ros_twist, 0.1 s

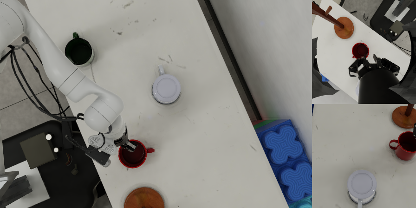R 416 -97 132, 1 -25 -97, -79 59 -16, 40. Camera 545 -37 1493, 0 4 -100, 100 -10 0

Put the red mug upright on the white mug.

twist: {linear: {x: -0.007, y: -0.010, z: -0.012}, angular: {x: 0.08, y: 0.01, z: -0.10}}
gripper: {position: 0.040}
